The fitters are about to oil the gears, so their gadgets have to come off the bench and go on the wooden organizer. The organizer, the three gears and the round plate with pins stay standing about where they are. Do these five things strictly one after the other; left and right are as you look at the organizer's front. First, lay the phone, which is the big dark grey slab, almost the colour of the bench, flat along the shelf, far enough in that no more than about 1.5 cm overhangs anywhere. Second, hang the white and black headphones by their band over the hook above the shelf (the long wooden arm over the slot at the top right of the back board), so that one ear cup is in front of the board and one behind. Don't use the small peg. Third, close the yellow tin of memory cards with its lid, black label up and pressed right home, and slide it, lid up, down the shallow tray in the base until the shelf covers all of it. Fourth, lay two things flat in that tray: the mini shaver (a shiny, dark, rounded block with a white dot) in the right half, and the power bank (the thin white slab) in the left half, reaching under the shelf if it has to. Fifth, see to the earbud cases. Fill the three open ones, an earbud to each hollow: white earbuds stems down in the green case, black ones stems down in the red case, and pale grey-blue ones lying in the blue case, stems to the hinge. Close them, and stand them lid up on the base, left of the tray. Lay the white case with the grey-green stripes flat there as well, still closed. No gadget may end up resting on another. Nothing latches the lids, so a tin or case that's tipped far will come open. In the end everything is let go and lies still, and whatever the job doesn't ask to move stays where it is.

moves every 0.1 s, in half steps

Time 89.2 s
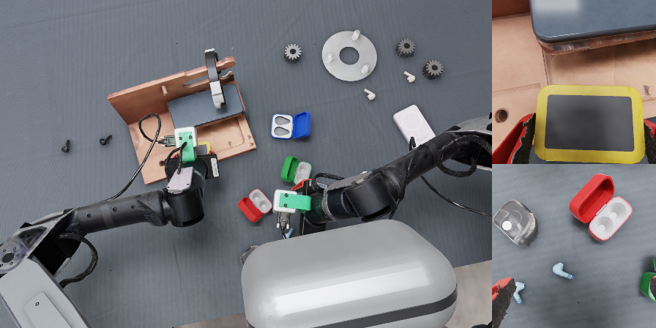C576 R525734280455589501512506599098 L473741317499580560599494509070

L566512549
L612514572
L619506559
L572496530
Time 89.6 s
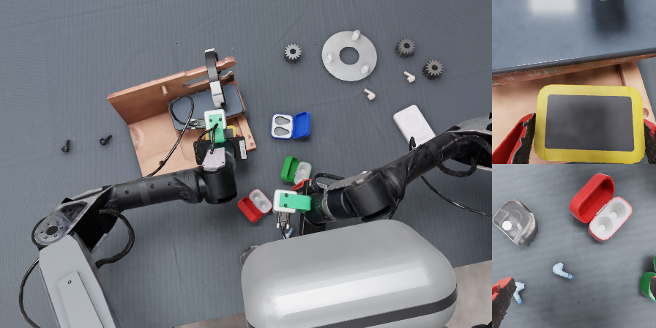C576 R525734280455589501512506599098 L489744327500580560599494508070

L523496508
hold
hold
hold
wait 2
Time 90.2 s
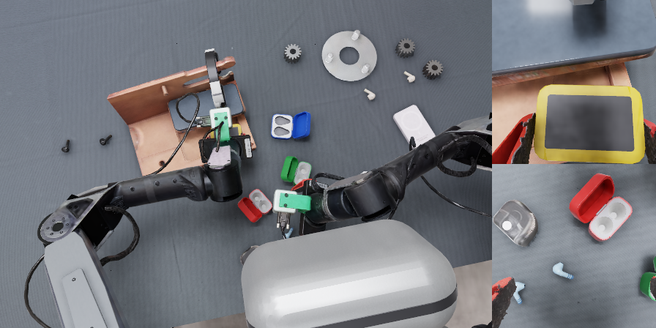C576 R525734280455589501512506599098 L491744327500580560599494508070

hold
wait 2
L502506502
L501514504
L501518506
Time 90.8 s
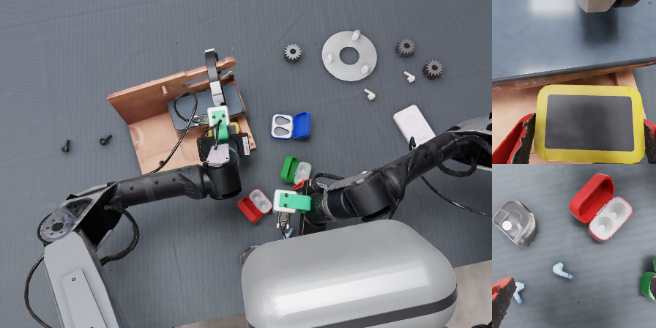C576 R525734280455589501512506599098 L489744328499580560599494510070

L503516507
L503516507
L505516507
L507518505
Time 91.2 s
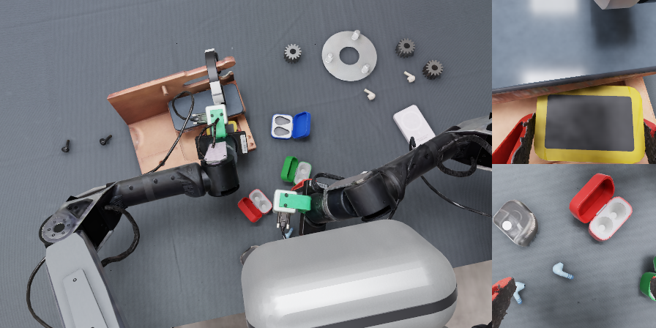C576 R525734280455589501512506599098 L488747330498580560599495510070

L507518503
L510514500
L508512500
L508506500
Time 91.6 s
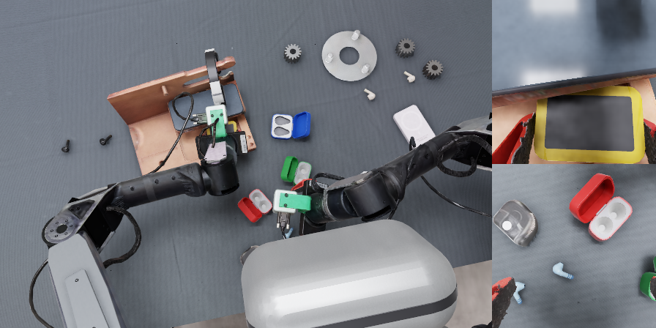C576 R525734280455589501512506599098 L488749331498580560599495510070

L509504498
L509504498
L509504498
L509504498502502500515
L509504498500502500515
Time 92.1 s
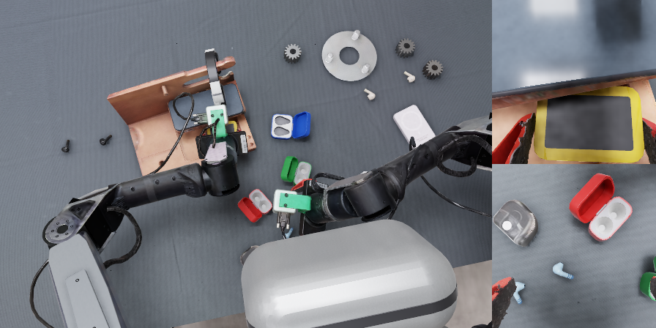C576 R525734280455589501512506599098 L488749331498579561599495510071

L507504495500502498512
L505502497
hold
hold
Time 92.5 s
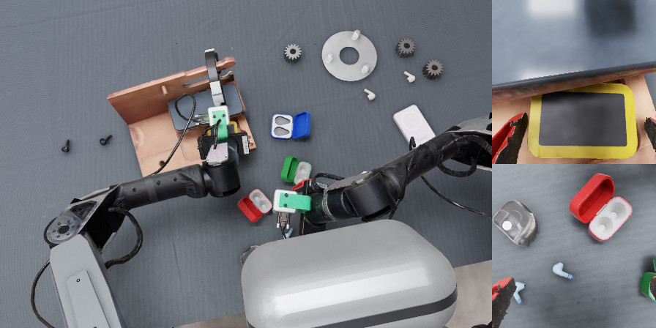C576 R525734280455589501512506599098 L489750331499579561599494509084

hold
L496488497
L497476493
L496462487
L498452487
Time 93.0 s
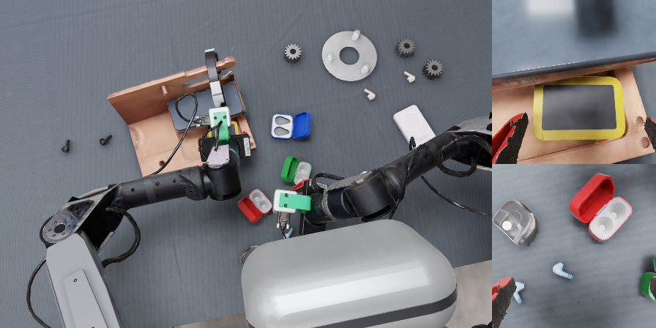C576 R525734280455589501512506599098 L490745328500580561599494508084

L497468493
L496488499
L494498501
L494500501
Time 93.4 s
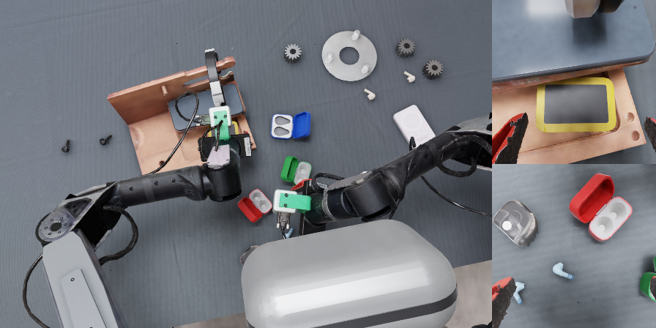C576 R525734280455589501512506599098 L490742328500579561599494508084

L494500501
L496500501
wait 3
R513502505
R548506513
R593508524
R630508531498504498500
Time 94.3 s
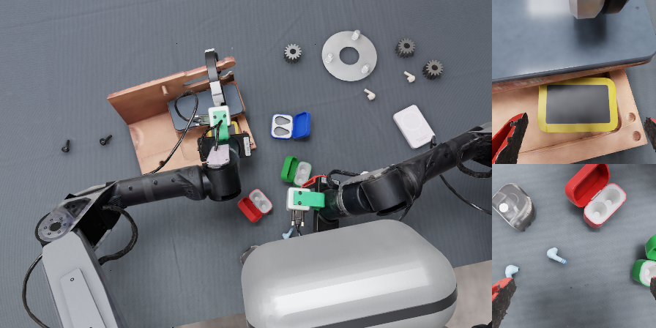C576 R530733282453588500508505600098 L490742328500579561599494508084

R641506529499508496500
R628502522499510496500
R589500513498510498500
R548502505498508498500
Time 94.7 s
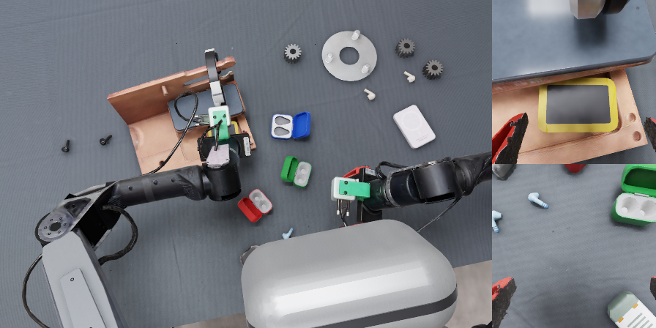C576 R553733286454589502512504599098 L490742328500579561599494508084

R518502499
R503502494
R501502494
R501502494
R501502494
R501502496
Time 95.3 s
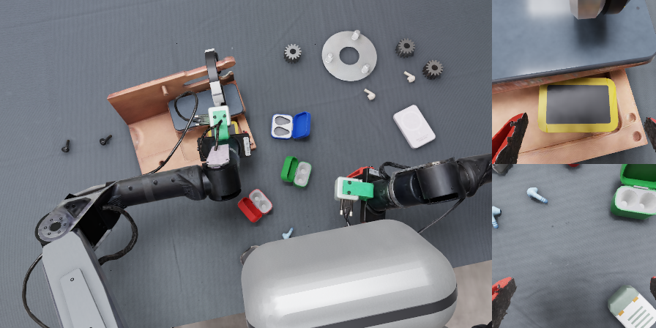C576 R554734286455589501513505599098 L490742328500579561599494508084

hold
hold
hold
L501492494500500502460
L504484489500500502460
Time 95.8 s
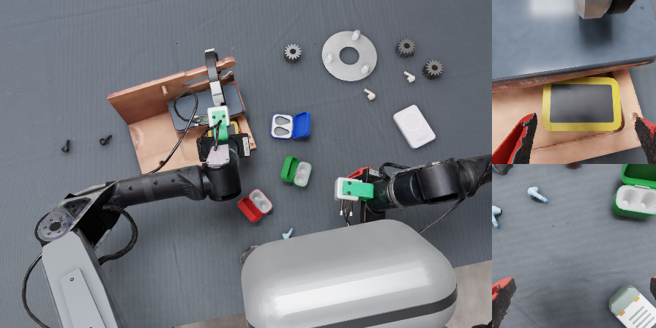C576 R554734286455589501513505599098 L490742327499580561599495509060

L512474482500500500460
L512470480500500498476
L510480488500502498489
L507492495
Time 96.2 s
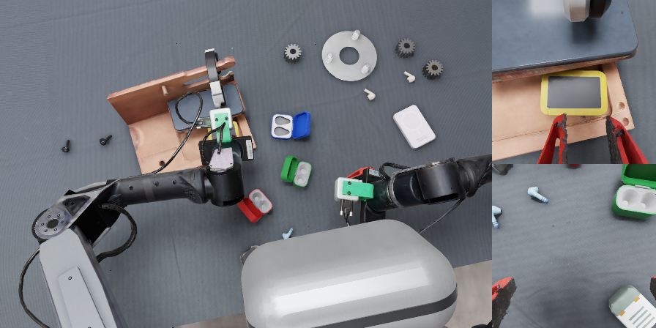C576 R554734286455589501512505599098 L491737325499580561599494509027

hold
hold
L503504496502498498500
L505518493510490492500
L510532488519480485500
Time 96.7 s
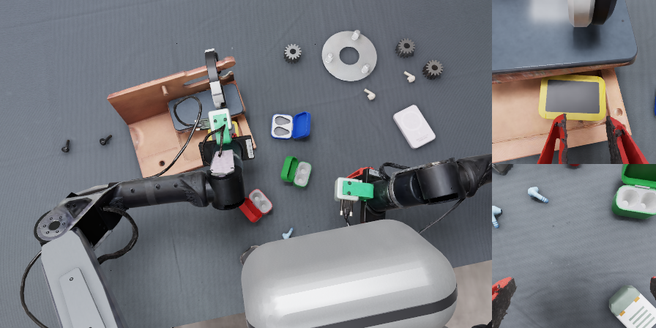C576 R554734286455589501512505599098 L491737326499577564599491512027

L513544472522474480500
L517540467525472476500
L515530466521476477500
L511520474513486486500
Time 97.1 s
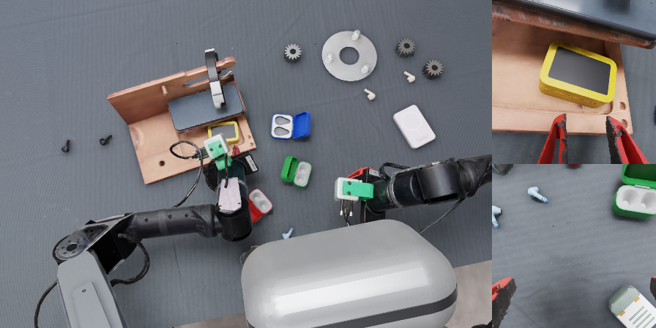C576 R554734286455589501512505599098 L492745320495565576592473529027

L509508487505496495500
L507502497
L506500499
L506498499
L509498498
L508498500
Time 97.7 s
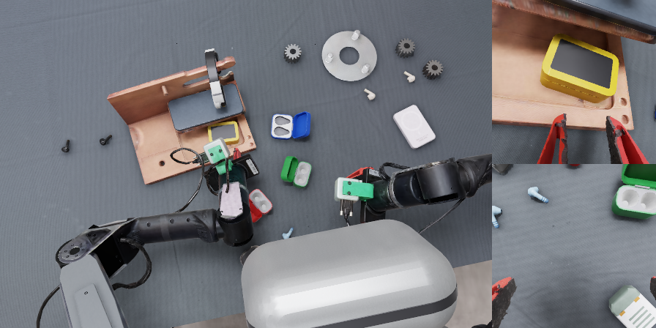C576 R554734286455589501512505599098 L493746319495564577591471530027

L506498499
hold
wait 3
L499508504
L498516508
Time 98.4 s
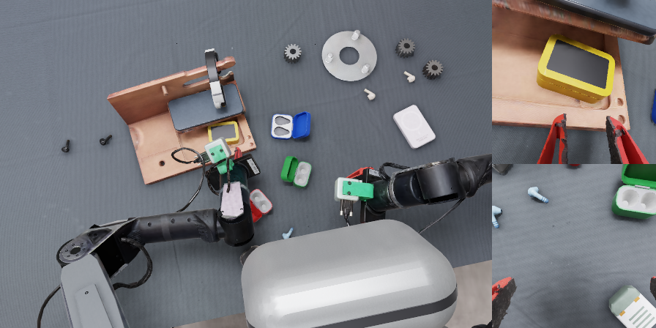C576 R554734286455589501512505599098 L493745319495563577591470530027

L498522510
L498522508
L495512515
L494504521
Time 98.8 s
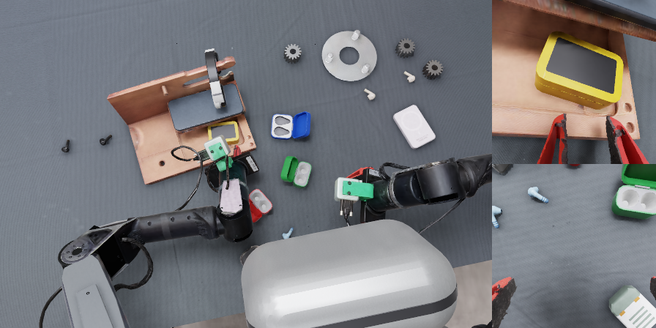C576 R554734286455589501512505599098 L493749322495564577591470530027

L492502523
L491498525
L492500523
L492500523
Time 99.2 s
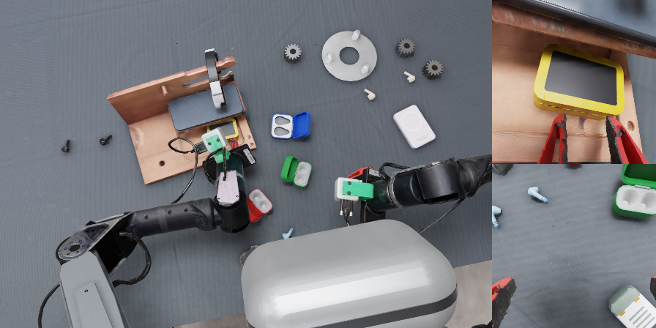C576 R554734286455589501512505599098 L492749326496564577591470530027

L492500523
L494500523
L492500523
L492500523
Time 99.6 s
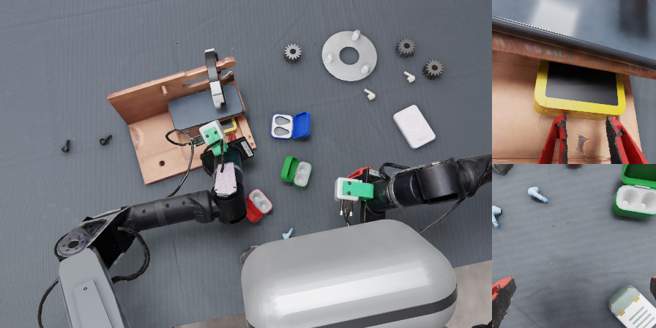C576 R554734286455589501512505599098 L490749330496564577591470530027

L492500523
L491500525
L492500523
L492500523
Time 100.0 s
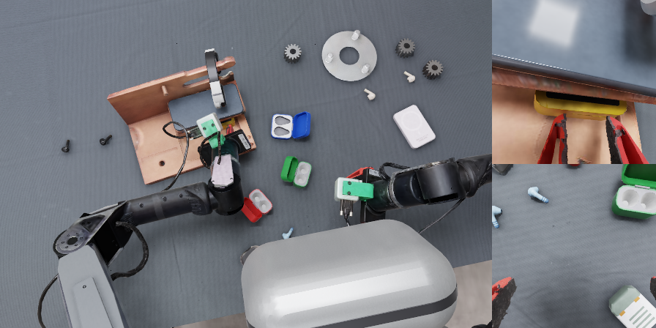C576 R554734286455589501512505599098 L489749334495564577591470530027

L492500523
L494498523
L495498515
L497498507
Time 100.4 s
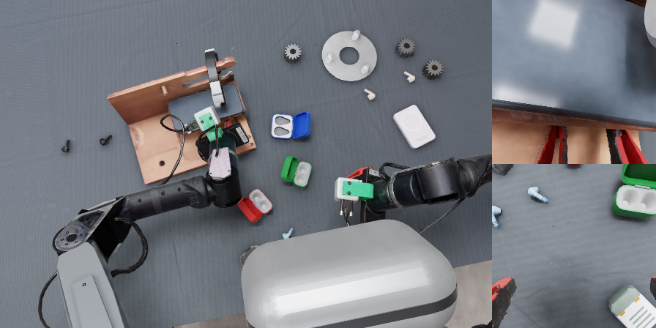C576 R554734286455589501512505599098 L488749338495563577590470530027

hold
hold
L503486484
L504472468
L508452459
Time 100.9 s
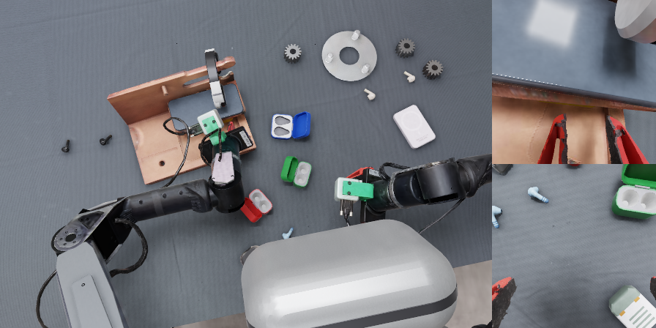C576 R554734286455589501512505599098 L490745333496564577591470529027

L504444460
L500462478
L497488493
L492502498
